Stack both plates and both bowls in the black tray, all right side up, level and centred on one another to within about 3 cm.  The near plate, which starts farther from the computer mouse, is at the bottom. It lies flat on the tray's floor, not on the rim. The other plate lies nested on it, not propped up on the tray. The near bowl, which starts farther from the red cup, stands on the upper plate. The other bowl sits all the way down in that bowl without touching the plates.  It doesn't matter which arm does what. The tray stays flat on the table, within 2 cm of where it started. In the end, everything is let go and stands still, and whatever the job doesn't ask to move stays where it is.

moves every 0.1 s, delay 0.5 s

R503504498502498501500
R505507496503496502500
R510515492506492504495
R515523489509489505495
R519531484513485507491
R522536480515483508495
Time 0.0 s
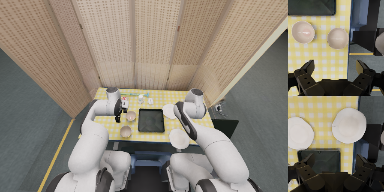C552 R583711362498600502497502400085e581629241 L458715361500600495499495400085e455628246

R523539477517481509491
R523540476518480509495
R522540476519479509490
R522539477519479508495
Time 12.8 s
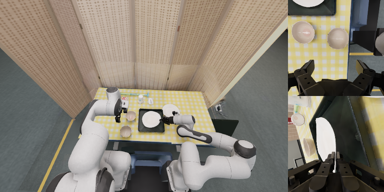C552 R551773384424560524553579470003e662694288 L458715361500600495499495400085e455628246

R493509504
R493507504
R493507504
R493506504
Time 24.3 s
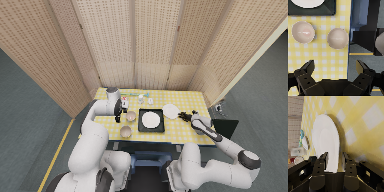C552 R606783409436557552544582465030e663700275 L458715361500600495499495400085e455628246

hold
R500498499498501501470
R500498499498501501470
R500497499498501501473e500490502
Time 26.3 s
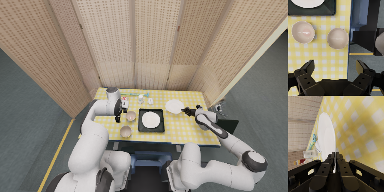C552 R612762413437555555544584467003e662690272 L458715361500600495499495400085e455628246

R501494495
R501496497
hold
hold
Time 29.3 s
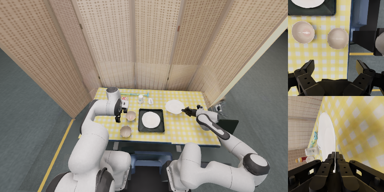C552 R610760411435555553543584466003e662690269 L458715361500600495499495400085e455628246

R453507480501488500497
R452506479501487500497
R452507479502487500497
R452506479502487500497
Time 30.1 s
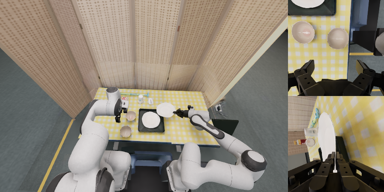C552 R581762402423554535547584475003e662692275 L458715361500600495499495400085e455628246

R453507479501487501497
R454508480501487501497
R468507484502491500497
R476513487502492500497
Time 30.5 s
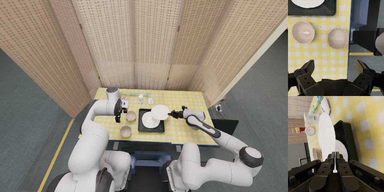C552 R569763397420553527549585480003e662693280 L458715361500600495499495400085e455628246

R483518489502494500497
R486521490502495501497
R487520493502496501497
R491518497503498501497
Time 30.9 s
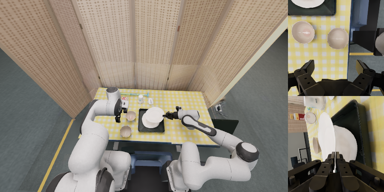C552 R555764393416552517550585486003e662694286 L458715361500600495499495400085e455628246

R495515500503499501497
R498514501503499501497
R500513501
R500512502e499500507
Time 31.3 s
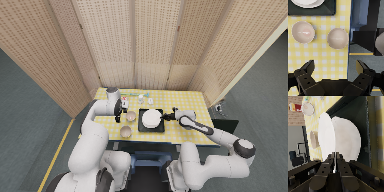C552 R550769389416553512551585488003e662695291 L458715361500600495499495400085e455628246

R500512501e499499507
R499511501
R499508501
R500505501
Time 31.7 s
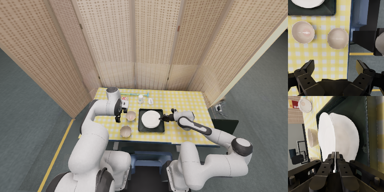C552 R549773389415552511551585489003e662698293 L458715361500600495499495400085e455628246

R500503501
R501502501
R501502501
R501502501
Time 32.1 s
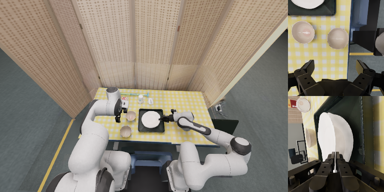C552 R549775389415552511551585490003e661699294 L458715361500600495499495400085e455628246

R500502500
R500502499
hold
hold
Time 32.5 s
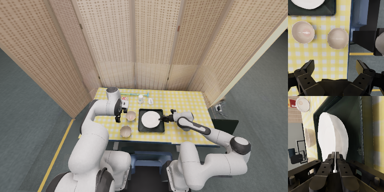C552 R549776389415552511551586490003e661699294 L458715361500600495499495400085e455628246

hold
hold
hold
hold
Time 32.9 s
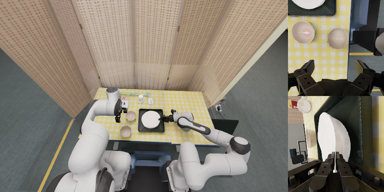C552 R549776389415551512550586491003e661699294 L458715361500600495499495400085e455628246

hold
hold
hold
hold
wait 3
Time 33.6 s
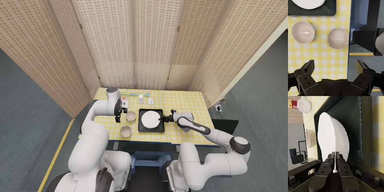C552 R549776389415551512550586491003e661698295 L458715361500600495499495400085e455628246

hold
R500499501500500495514 L500509502499497500494
R499499501499500490506 L499519503498494500494
R501499500498499485515 L499533506497489499486
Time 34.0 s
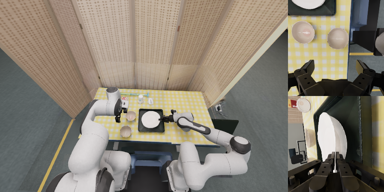C552 R549776389415551512551586491003e661697295 L458715361500600495499495400085e455627246

R503499499498499481507 L498544510496486499490
R505499499498499481508 L498544511496486498493
R512498497498499481506 L498546512496485498488
R519497496497500482506 L499547513496483498488
R523496495497500484500 L499546513496483499491
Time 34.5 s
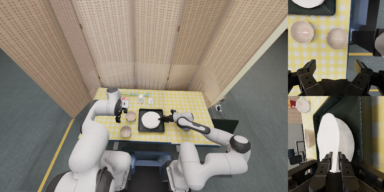C552 R548776389418556512555583491016e659691298 L458719361500600493504493400073e455626250

R524485495498501488500 L499548513496483499488
R523475494498500492500 L499549513496483499488
R522469492498500495500 L499547513496483499491
R528465490497501496518 L499548513496484499490
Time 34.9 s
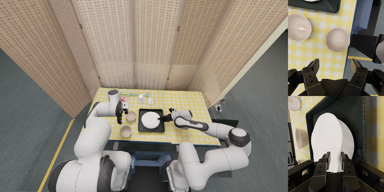C552 R549776389426567510566574491026e656680303 L457730363503599489516489402057e456623258

R532463489497501496518 L499548513496485499490
R535463489497501495514 L499548513496485499493
R537462489497501494521 L499548513497488499500
R538462489497501494515 L499547513498490499500
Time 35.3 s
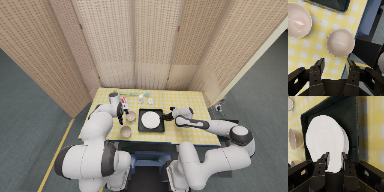C552 R555770390433574510573568492026e653670300 L457744365506599485531484406045e456621271

R538462489497501493512 L499547513498492500500
R529473491497501495500 L499534512499494500500
R530473491497501495515 L499521511500496500500
R530473491497501495515 L499510511501497500500
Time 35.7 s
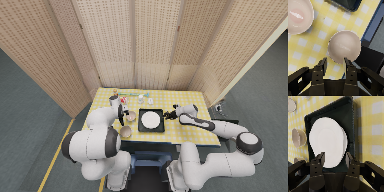C552 R563760388436576510576565491047e653665289 L456757366509598481542479412035e456620285

R532470492498501494512 L500502511501497500500
R533471495498501494500 L500500510502498500500
R531474496498501495511 L500500509
R528478497498501496511 L500501507
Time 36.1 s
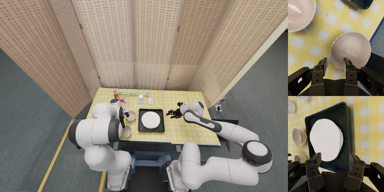C552 R571751386440579509579561490062e652660279 L456768366510597479546477414035e456622296

R524481498499501497508 L500502504
R522484498499501497500 L500502502
R521485497499501497500
R520486497
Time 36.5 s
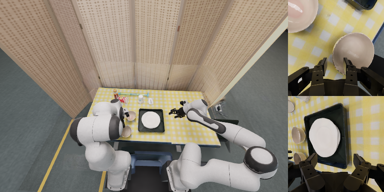C552 R577743385444582508582557489081e650658272 L456769368510598480547478415035e455622299

R520486498
R520486498
R519487498
R517488498
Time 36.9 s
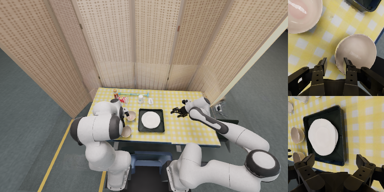C552 R580740384445583508583555489085e649657270 L456769369510598481548478415035e455622300

R516490498
R514491499
R514492499
R514492499
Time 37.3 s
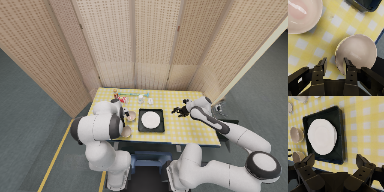C552 R582738384446584508583554489085e649657268 L456769369510598481548478415035e455622300

R514492499
R512492499
R507494499
R502496499
R498498499
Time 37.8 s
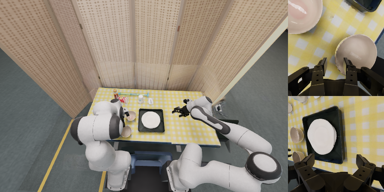C552 R583738384447584507583554488085e649657268 L456769369510598481548478415035e455622300

R497500500
R498500500
R498501500
R499501500
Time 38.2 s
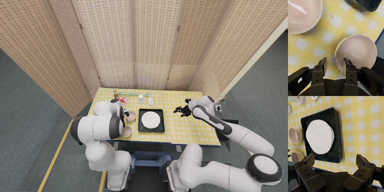C552 R586736384448585508584553487085e648657266 L456769369510598481548478415035e455622300

R499502500
R499502500
R499502500
R499502500
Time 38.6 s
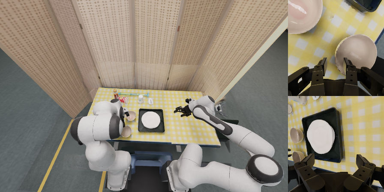C552 R586736384447584508583554488085e649657266 L456769369510598481548478415035e455622300

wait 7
L501508498
L502516497
L503522496
L503528495
L503525495499500500492
L502520497499500499492
L502513498499501499490
L502509500500501499495
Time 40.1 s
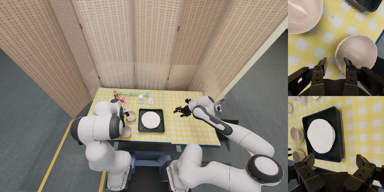C552 R585736383447584507583554488085e649658266 L456770369510598482548479415035e455623301

L501506501500502500490
L501505501500502500495
L501505501500502500479
L501505501500502500484
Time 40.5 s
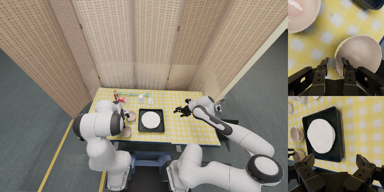C552 R585736383446584507583554488085e649658266 L457775368511598481549478416027e455624305

L501504501500501500487
L501503500500501500495
L501503500500501500495
L501503500500500500495
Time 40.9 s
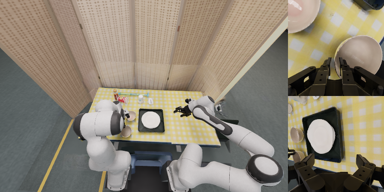C552 R586736383447584508583554488085e649658266 L457776368511598481549478416014e455624305

L501497500
L501490500
L501474500
L501458500
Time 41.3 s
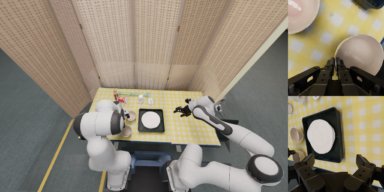C552 R586736384447584508583554488085e649658266 L457776368510598481548478415005e455624305

L500444499
L499435498
L497447496
L496463494
L495478492498498502495
L494488491497498502495
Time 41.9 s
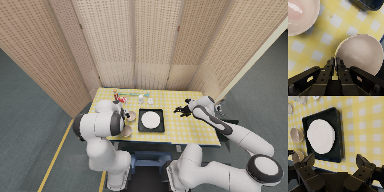C552 R586736384447584508583554488085e649658266 L458771369511598481547478415005e456623301

L495493492498498501495
L496495495
L498497497
L500499498
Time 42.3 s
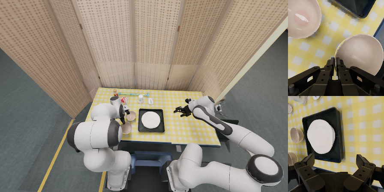C552 R586736384447584508583554488085e649658266 L458759370511598482547479414005e456621291

hold
hold
hold
hold
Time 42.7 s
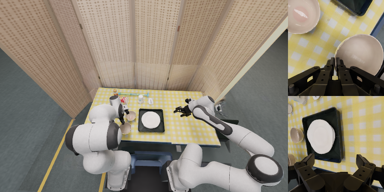C552 R586736384447584508583554488085e649658266 L457758368511598481548478415005e456620289

hold
hold
L508500506
L516500510
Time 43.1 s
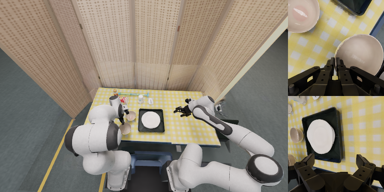C552 R586736384447584508584554488085e649657266 L457758368511597481548478415005e456620288

L529501518
L539501525
L540503528
L543505531
L544508533
L545509534
L547510535
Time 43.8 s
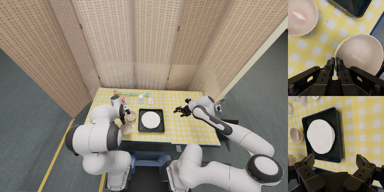C552 R586736384447584508584554488085e649657266 L463757370510598481548479415005e457621290

L549510536
L549510536
L550510536
L550510536
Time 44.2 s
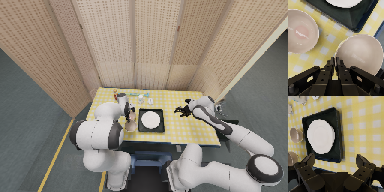C552 R586736384447584508583554488085e649657266 L474756376509598482547480414005e459621295

L550510535499499499495
L550510535
L549510534
L548510534
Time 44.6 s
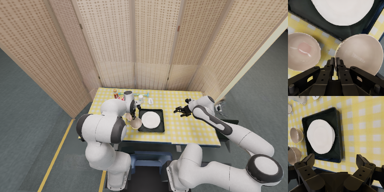C552 R586736384447584508583554488085e649657266 L485757383509598482547480414005e461623301

L546511533
L546512533497499500495
L546512533497499500495
L540520529497500500495
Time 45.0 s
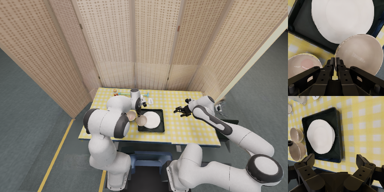C552 R586736384447584508583554488085e649657266 L499757391509598484548481414005e464626309

L532527525
L525531520497500500495
L517527516
L512526513
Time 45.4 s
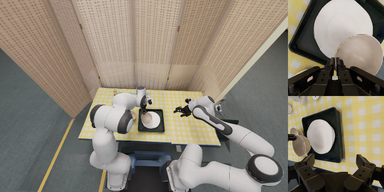C552 R586736384447584508583554488085e649657266 L512758400510598484548481414005e468630318

L509523511
L507522510
L506519509
L506519509
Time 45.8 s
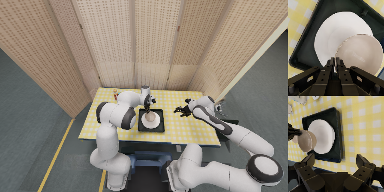C552 R586736384447584508583554488085e649657266 L518763403509598482548480415005e471634324

L506519510
L506519510
L506520510
L506518509
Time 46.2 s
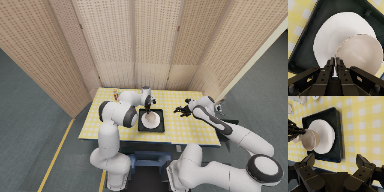C552 R586736384447584508583554488085e649657266 L519767403509598481548479415005e472637327

L506515509
L506513509
L506511509
L506510509
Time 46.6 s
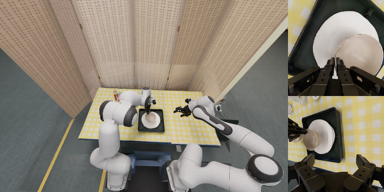C552 R586736384447584508583554488085e649657266 L519769403509598481548479415005e472637328

L505510508
L503508506
L502505504
L500501502
